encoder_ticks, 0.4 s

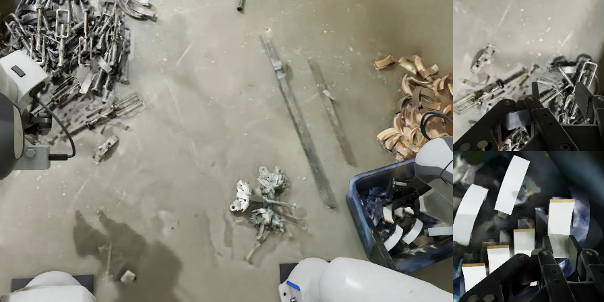R joints -21 -10 -26 -163 -8 136 -20, 193 -501 67, -22 22 -95, 37 92 13, 23. L joints 8 -34 -3 -162 -3 128 6, 335 337 202, 0 0 -100, 0 100 0, 44. Camera 111 122 1046, 21 -20 -96, -5 -98 20
1811,1935,1749,194,1958,3597,1818,23,2135,1665,2017,208,2017,3509,2114,44

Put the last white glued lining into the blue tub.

1818,1958,1744,223,1985,3594,1785,0,2135,1665,2017,208,2017,3509,2114,43
